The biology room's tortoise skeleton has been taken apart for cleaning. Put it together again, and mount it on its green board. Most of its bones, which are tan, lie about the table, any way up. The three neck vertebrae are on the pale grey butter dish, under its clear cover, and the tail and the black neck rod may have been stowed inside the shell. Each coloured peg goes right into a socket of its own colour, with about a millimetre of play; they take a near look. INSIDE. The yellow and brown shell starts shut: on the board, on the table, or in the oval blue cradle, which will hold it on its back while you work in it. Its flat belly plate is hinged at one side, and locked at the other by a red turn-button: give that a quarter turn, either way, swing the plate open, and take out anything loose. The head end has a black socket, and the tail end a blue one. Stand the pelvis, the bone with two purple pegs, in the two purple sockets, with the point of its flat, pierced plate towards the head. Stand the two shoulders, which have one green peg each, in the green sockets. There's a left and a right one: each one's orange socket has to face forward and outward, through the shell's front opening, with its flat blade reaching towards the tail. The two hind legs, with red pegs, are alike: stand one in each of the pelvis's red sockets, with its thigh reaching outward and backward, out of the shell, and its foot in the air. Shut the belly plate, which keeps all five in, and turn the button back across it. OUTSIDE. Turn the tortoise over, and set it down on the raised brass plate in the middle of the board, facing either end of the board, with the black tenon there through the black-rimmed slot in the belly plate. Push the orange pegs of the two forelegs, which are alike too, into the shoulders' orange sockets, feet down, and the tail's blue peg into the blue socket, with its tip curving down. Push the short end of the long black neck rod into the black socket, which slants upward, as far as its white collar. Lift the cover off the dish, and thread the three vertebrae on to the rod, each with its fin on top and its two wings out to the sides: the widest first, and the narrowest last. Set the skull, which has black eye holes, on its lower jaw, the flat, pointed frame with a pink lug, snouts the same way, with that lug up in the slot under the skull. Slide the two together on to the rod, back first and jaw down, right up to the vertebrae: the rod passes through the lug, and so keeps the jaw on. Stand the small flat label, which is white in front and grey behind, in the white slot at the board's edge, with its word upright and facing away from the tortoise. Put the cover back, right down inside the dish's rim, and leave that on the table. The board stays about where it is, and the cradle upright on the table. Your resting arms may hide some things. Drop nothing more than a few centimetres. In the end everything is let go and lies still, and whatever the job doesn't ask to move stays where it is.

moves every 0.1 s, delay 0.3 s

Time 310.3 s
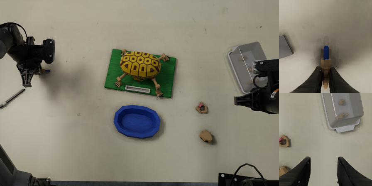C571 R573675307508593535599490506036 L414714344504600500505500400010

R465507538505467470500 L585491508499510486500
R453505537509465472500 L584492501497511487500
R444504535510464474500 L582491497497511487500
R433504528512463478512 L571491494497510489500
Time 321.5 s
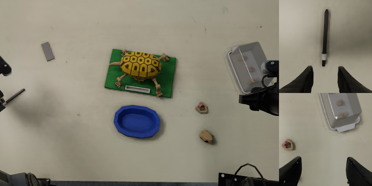C571 R575671306501592539600501494060 L388703316498600496569498428032

hold
hold
hold
L499508500501501500500
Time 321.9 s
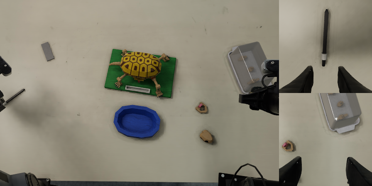C571 R575671307501592540600501494060 L388703316498600496569498428032

L498516500501502500500
L497526500501503500500
L497533500501504499500
L498532500
L499528500
L501517501
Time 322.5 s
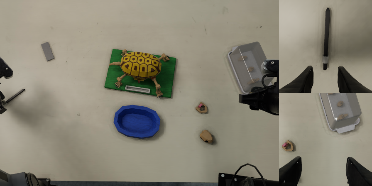C571 R575671307501592540600501494060 L387707316497600497568500427032

L502509501
L502504501
L502503500
L502503500499499499473
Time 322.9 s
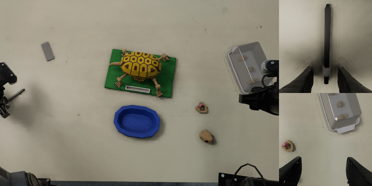C571 R575671306501592540600501494060 L386716316497600498566500425032

L502503500499499499473
L501502500500499500486
hold
hold
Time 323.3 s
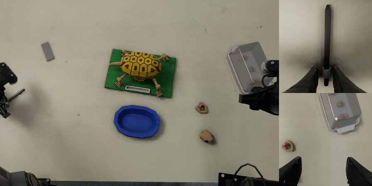C571 R575671306501592540600501494060 L386716316497600497566500425015

hold
hold
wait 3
R504499505501498496493 L500493500
R508498510503496493493 L500485500
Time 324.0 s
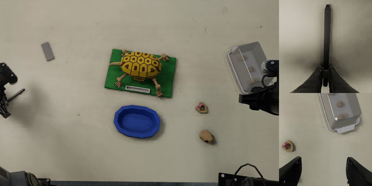C571 R575671306501592540600501494060 L387716316498600497566500425009

R517494524507489483500 L510477509502503499500
R525490536510483475500 L519470518504505499500
R526484547513476468500 L538469531507510497500
R524480553514472465500 L552472539509513495500
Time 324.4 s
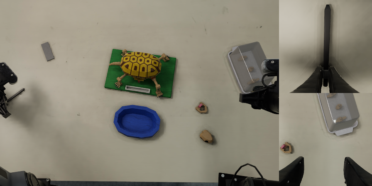C571 R575671307503591542600499495054 L387716316497600498567500426009

R515477555514469464500 L563474541510514494500
R508474555514467464500 L567474539511515493500
R498474553513466464488 L570473534511515493500
R490475551512465465488 L571472530511515492500
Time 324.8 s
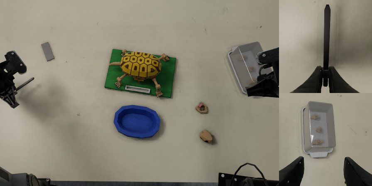C571 R583669319517582554594470515053 L396710324500600504561503421009

R477477550513464468493 L572471526510515492500
R466479550514463472500 L574470522510515491500
R450481549517466485500 L575469516510515491500
R438483547519468497500 L576468511510516490500
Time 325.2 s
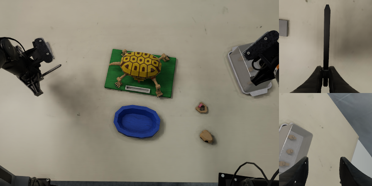C571 R583661338521564574561432541042 L420704335510599514548507412010

R430484539518467501500 L577467506509516490491
R426485532518465500500 L577465503509515489490
R428490519516462491488 L576464498509515489491
R433496509516462483488 L576464493509515489491
